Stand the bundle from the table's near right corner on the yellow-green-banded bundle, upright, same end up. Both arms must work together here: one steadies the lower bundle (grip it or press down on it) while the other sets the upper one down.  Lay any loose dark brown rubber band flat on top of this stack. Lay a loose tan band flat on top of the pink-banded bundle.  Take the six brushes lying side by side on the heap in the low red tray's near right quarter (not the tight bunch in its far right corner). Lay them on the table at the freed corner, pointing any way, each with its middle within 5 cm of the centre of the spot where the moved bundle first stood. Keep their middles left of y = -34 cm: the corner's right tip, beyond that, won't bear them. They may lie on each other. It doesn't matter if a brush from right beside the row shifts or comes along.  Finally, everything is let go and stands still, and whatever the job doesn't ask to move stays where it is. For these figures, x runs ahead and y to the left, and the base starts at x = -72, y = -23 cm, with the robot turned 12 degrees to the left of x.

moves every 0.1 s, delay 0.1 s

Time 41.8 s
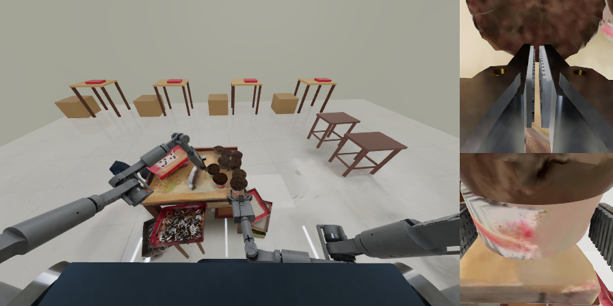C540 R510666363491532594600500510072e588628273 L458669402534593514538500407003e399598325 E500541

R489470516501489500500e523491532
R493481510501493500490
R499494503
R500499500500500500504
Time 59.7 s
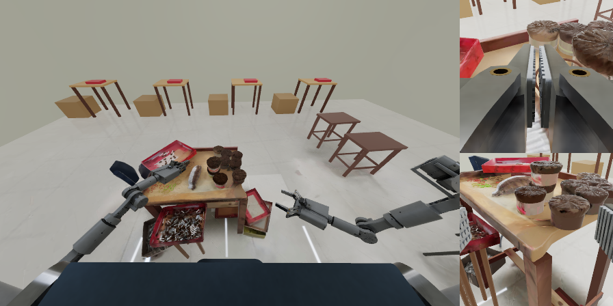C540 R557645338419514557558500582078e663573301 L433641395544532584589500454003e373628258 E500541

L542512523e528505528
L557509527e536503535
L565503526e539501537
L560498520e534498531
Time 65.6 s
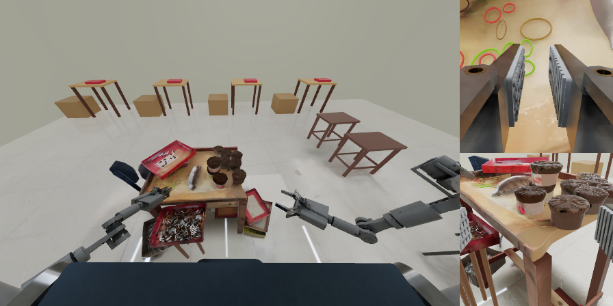C540 R556645338419514557558500582078e663573301 L404672367517558580598500479017e358619237 E500541

L526520563e526519562
L525510554e523513553
L513501525e511505524
L504499506
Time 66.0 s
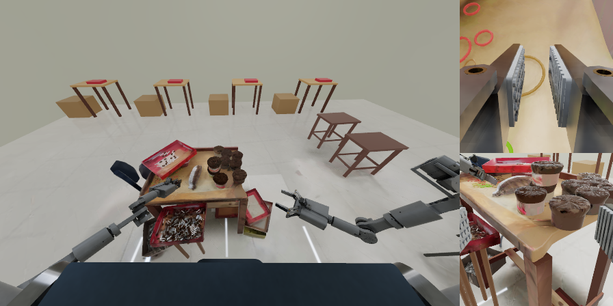C540 R557645337419514558558500581078e663573301 L413677388518557580598500479017e365625255 E500541

hold
hold
hold
L500501501500501500496
L500503502
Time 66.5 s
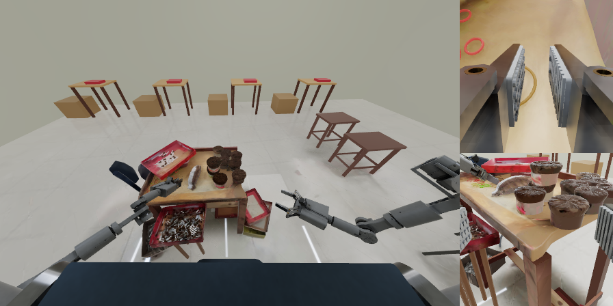C540 R557645338419514557558500582078e663573301 L413678388518557580598499479017e366625256 E500541

L499503502
L500502502
L500503502
L500502502
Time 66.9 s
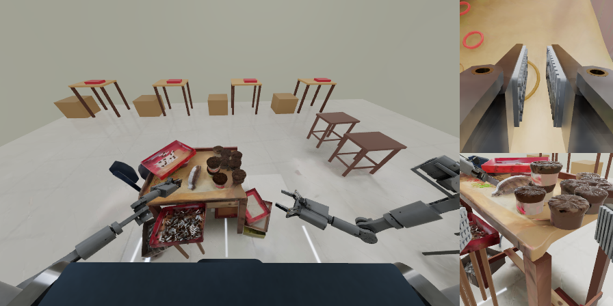C540 R557645338419514557558500582078e663573301 L413680388518558580598499478013e365625256 E500541

L500503501
L500504500
L500504500
L500502500
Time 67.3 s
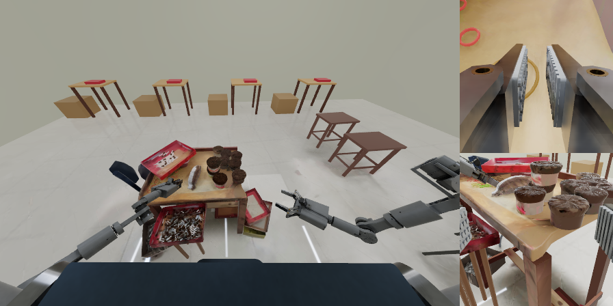C540 R557645338419514557558500582078e663573301 L413681389519557580597500478013e366625256 E500541

L500502500
L500500500
L500500500
hold
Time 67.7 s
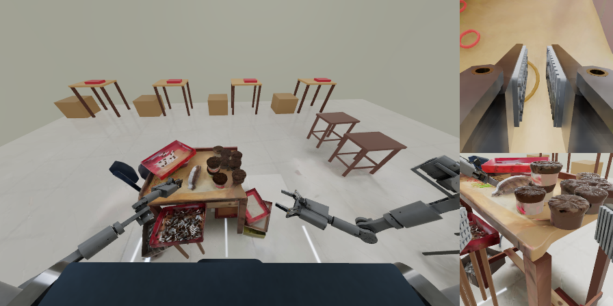C540 R557645338419514557558500582078e663573301 L413681389519557580597500478013e367625256 E500541

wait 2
L500501500
L500501500500500500495
L500500500500500500495
L499501500500500500495
L500500500500500500496
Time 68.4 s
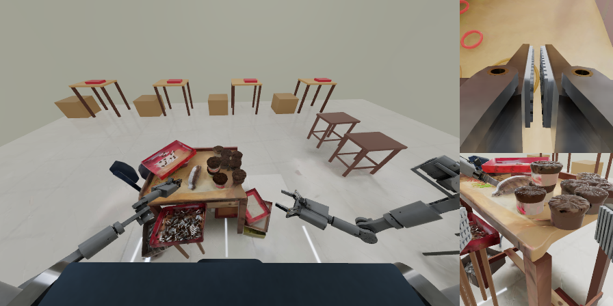C540 R557645338419514557558500582078e663573301 L413681390518557580597500478004e367625257 E500541

hold
hold
hold
hold
L499480495500500500507
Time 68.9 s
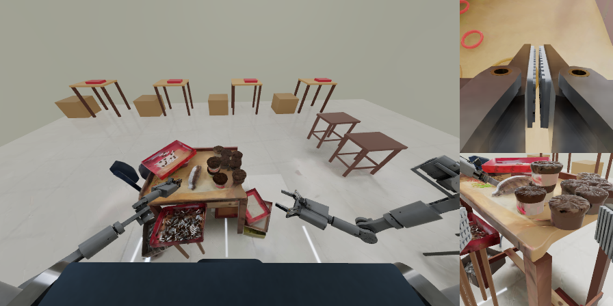C540 R557645338419514557558500582078e663573301 L413681390518557580597500478002e366625257 E500541

L498459490
L518460493500503500500
L538467498500505500500
L546468500501506500500
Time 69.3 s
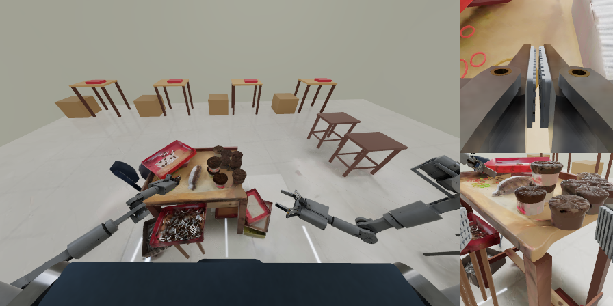C540 R557645338419514557558500582078e663573301 L417668386520558579597500476002e362623258 E500541

L545467500501505500500
L546467499501505500500
L547467500501506500500
L527481500500503499500
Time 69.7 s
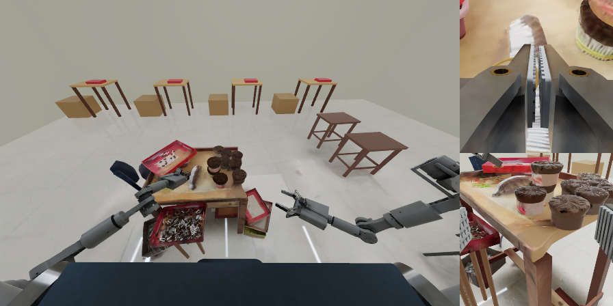C540 R557645338419514557558500582078e663573301 L437655385525558577595500469002e368625267 E500541

L507493501
hold
hold
hold
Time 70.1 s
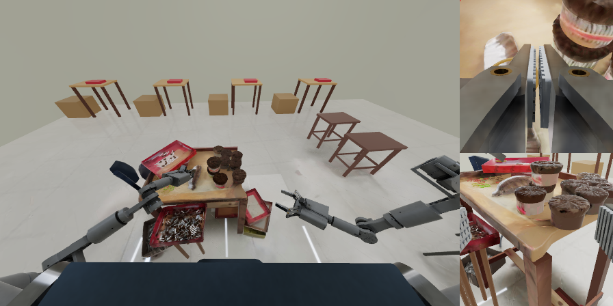C540 R557645338419514557558500582078e663573301 L442651385528557577594499466002e372625271 E500541

L511505500e505501504
L539516500498500499500e520502517
L570523498496501499500e538502532
L588519497e550499540
L589510497502501501500e553495539
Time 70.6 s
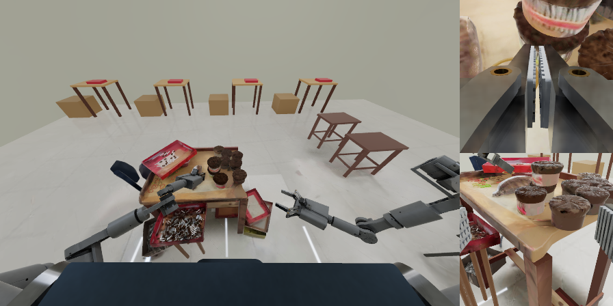C540 R557645338419514557558500582078e663573301 L462659385528560575595496468002e381625279 E500541

L574501497504501502500e547492532
L547496498504502501500e530493519
L520496499e511497507
L503499500
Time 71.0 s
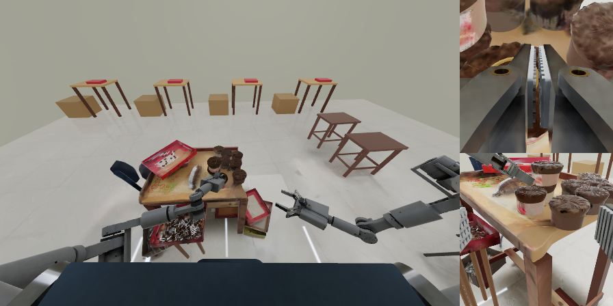C540 R557645337419514557558500582078e663573301 L488661383528558577594499466002e398623290 E500541

hold
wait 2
L501501501
L501503502
L501504502
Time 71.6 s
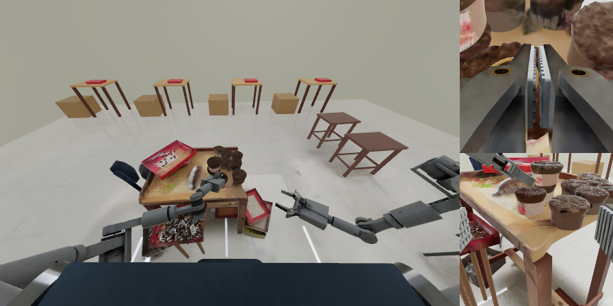C540 R557645338419514557558500582078e663573301 L488661384528558577594499467002e398623291 E500541

L501503501e495493513
L500502501e494492516
L501502503
L501503503
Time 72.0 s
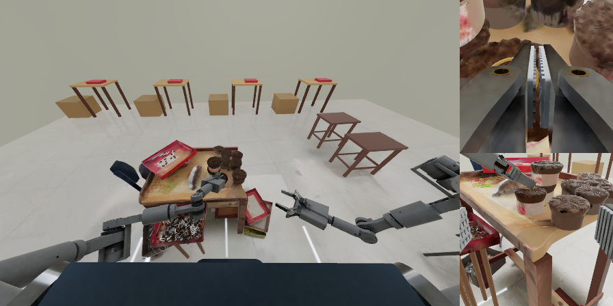C540 R557645338419514557558500582078e663573301 L488663384528558577594499467002e397621294 E500541

L500502501
L500502500e497494510
L501504500e497493512
L500503501
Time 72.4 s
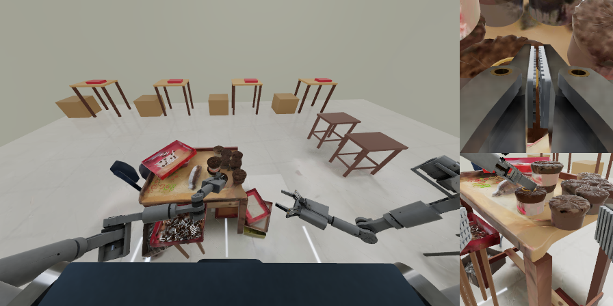C540 R557645338419514557558500582078e663573301 L488664384528558577594499467002e396621296 E500541

L500503500
L500503500
L500503500e499496507
L500504500e498495509
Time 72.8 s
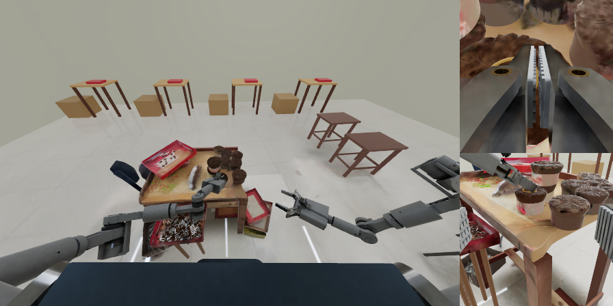C540 R557645338419514557558500582078e663573301 L488665385528557577594499467002e396620297 E500541

L500500500
L500500500
hold
hold
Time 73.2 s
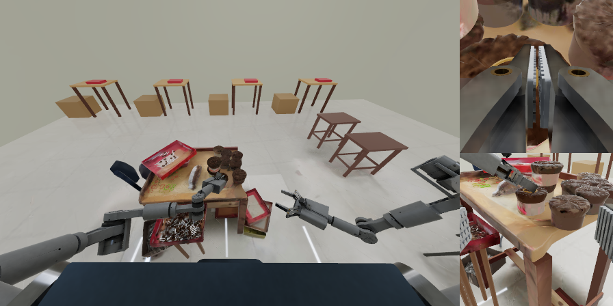C540 R557645338419514557558500582078e663573301 L489665385528557577594499466002e395618300 E500541

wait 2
L500499500
L500498500
L500498500500500500514
L500497500500500500512
L498484494500500500509e495494509
L497471489e492493510
L490471483497504502540
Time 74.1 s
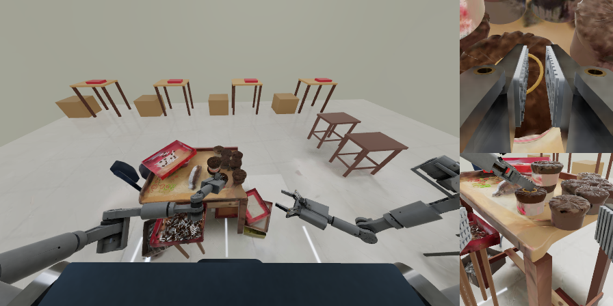C540 R557645338419514557558500582078e663573301 L487662382527558577594499467012e393617301 E500541

L483477478492507504540
L479478478492508505540
L480476478492508505523
L480476478492508505512
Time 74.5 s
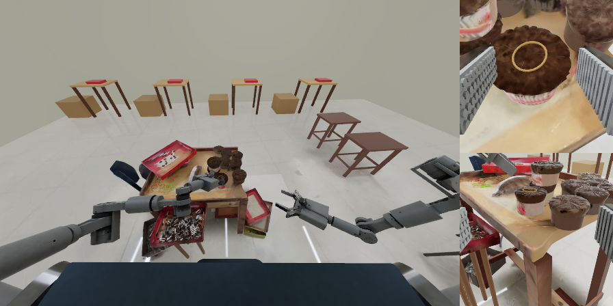C540 R557645338419514557558500582078e663573301 L480652373530568567590501457057e385613306 E500541

L481475479492508504505
L489486489496504502500
L498494500
hold
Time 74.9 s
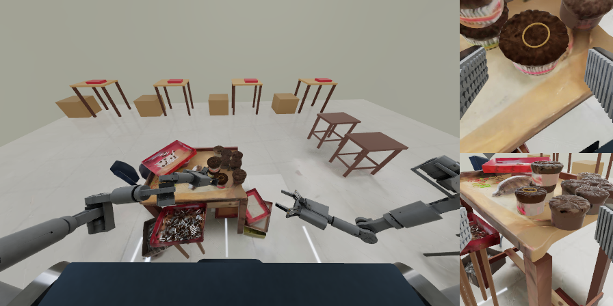C540 R557645338419514557558500582078e663573301 L474644366532575558586502450063e379608311 E500541

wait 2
L497504499499501502500e499500500
L490516495496503505500e497501497
L482531489493505509500e493503493
L474543483490508512500e491505490
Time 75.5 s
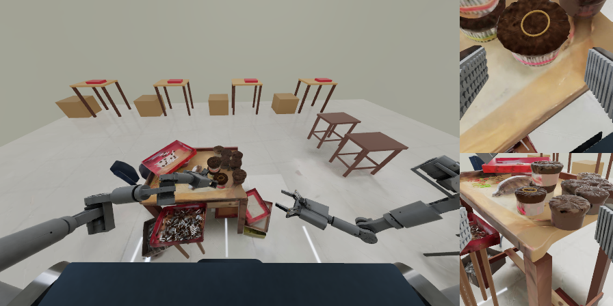C540 R557645338419514557558500582078e663573301 L472649364530579554584504446063e378609310 E500541

L468549475487511514500e489506487
L464552468484512513500e488506486
L464551462482513511500e486506485
L464547458482513510500e487506484
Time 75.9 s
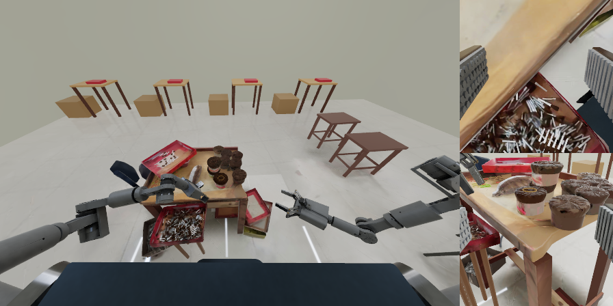C540 R557645338419514557558500582078e663573301 L458671352521593531571507430063e373611305 E500541

L468540456482513507500e488505485
L473532458483513504500e488504486
L478523464486511502500e489503487
L484516472490507500500e491502490
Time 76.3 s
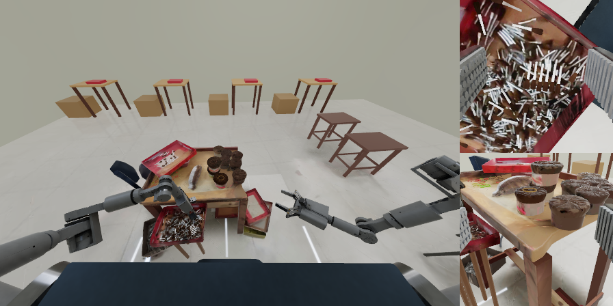C540 R557645338419514557558500582078e663573301 L445687334514599502555494416063e369613299 E500541

L491509484494504500500e494501493
L496503494e498501498
hold
hold
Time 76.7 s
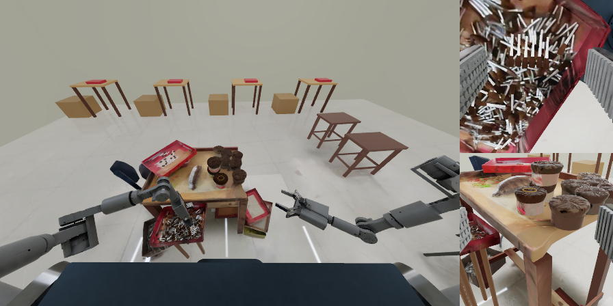C540 R557645338419514557558500582078e663573301 L441691327514599493550487415063e367614296 E500541

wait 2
L501508501e501503496
L504528502500501499500e508509488
L505548499500502498500e514516480
L501559494500503499500e517518476
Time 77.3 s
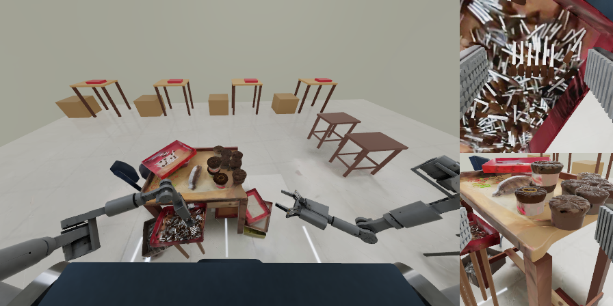C540 R557645338419514557558500582078e663573301 L442699329515599494549487414063e369616293 E500541

L498556489500503501500e517516478
L498537490499502501500e513510485
L499514494e506504494
L500502498
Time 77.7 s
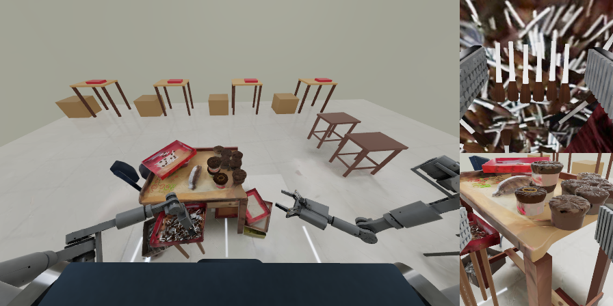C540 R557645338419514557558500582078e663573301 L441718325514599492546487412063e375622285 E500541

hold
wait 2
L500502501
L501504502
L501504502
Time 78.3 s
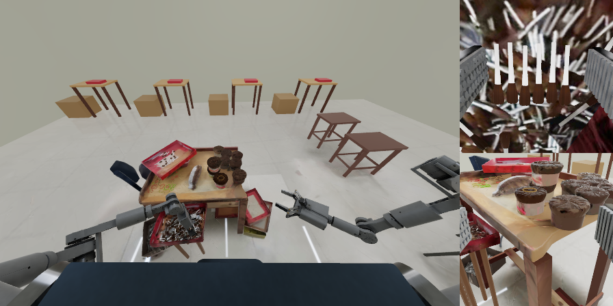C540 R557645338419514557558500582078e663573301 L441719325514599492546487412063e375622285 E500541

L501503502501501500500
L500503501
L500504499
L500504500
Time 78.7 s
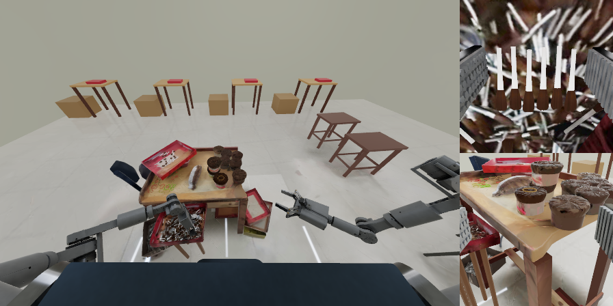C540 R557645338419514557558500582078e663573301 L442721326515599493545487412063e376622285 E500541

L500504500
L500500500
L500500500
hold
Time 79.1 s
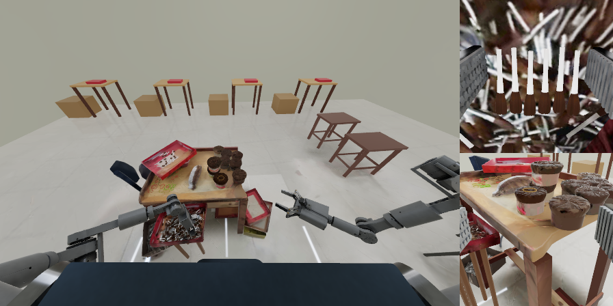C540 R557645338419514557558500582078e663573301 L442722326515599493545487412064e376622285 E500541

L500499500
L500498499
hold
L499500500500500500495
L500500500500500500495
L500500500500500500495
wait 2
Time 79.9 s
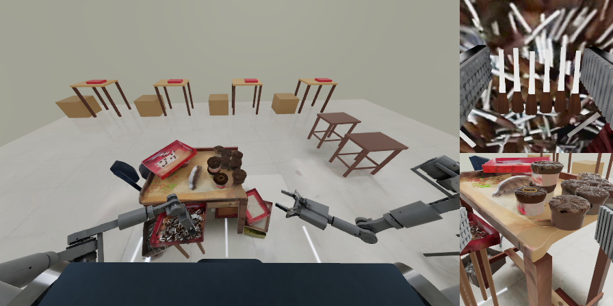C540 R557645338419514557558500582078e663573301 L441721326514599494545488412059e376622285 E500541

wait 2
L500499500500500500495
L500499500500500500495
L500499500500500500491
L500499500500500500491
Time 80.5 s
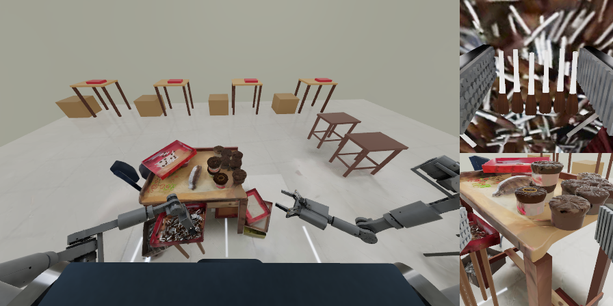C540 R557645338419514557558500582078e663573301 L442721326515599494545488412053e376622285 E500541

L500499500500500500491
L500499500500500500491
L499500500500500500492
L499500500500500500494
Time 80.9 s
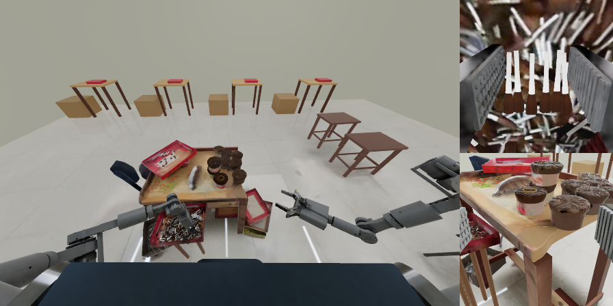C540 R557645338419514557558500582078e663573301 L442720327515599494545488411040e376622285 E500541

hold
L499501497
hold
hold
hold
L500501499
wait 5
L500500500499500500500
hold
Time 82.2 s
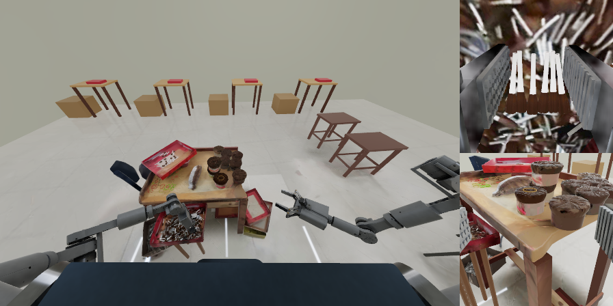C540 R557645338419514557558500582078e663573301 L442720327515599494545488412036e375622285 E500541

hold
hold
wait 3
L500500500500500500495
L500500500500500500495
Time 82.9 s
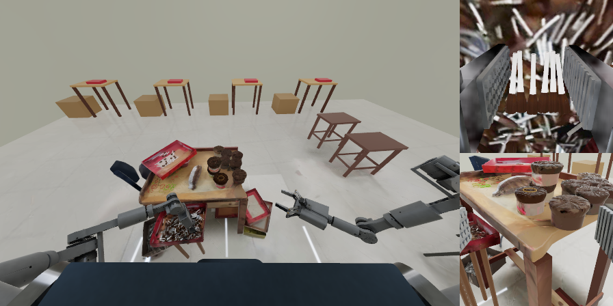C540 R557645338419514557558500582078e663573301 L442720327515599493545487412035e376622286 E500541

L500500500500500500495
L500500499500500500495
L500500499500500500495
L500500499500500500495
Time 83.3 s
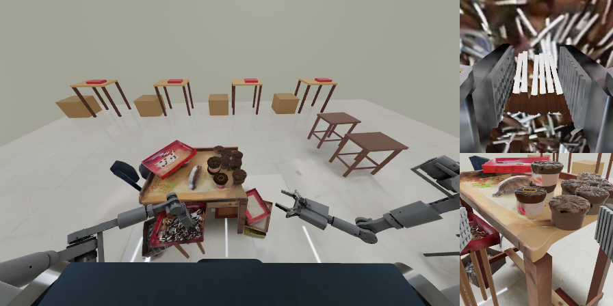C540 R557645338419514557558500582078e663573301 L441720328515599494545488411028e376622286 E500541

L500501499500500500495
L500500499500500500495
L500500499500500500495
L499502495499500500495
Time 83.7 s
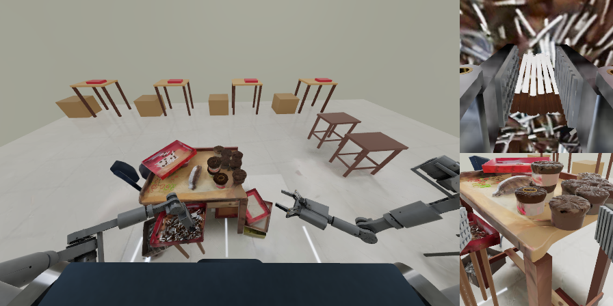C540 R557645338419514557558500582078e663573301 L442720327515599494545488411024e376622286 E500541

L500499499499500500495
L500500499500500500495
L500500499500500500508
hold
